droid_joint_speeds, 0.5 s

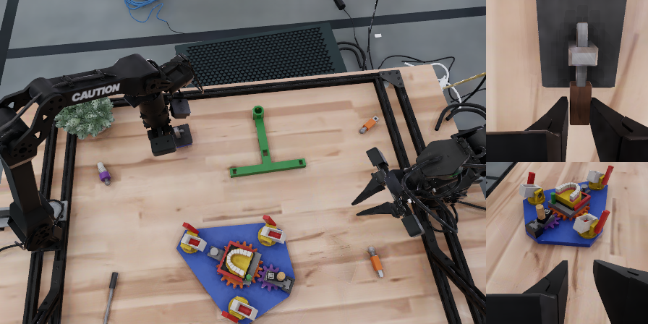R joints 15 24 24 -32 1 1, -48 -237 167, -18 82 -55, 98 21 0, 19. L joints 40 112 82 -61 -1 28, 225 180 60, 1 5 -100, -98 -18 -2, 13. Camera -247 8 884, 41 -3 -91, -10 -99 -2

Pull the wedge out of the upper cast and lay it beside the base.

[0.00, 0.00, 0.00, 0.00, 0.00, 0.00, 0.77, 0.03, -0.06, -0.08, 0.02, 0.00, 0.03, 0.96]
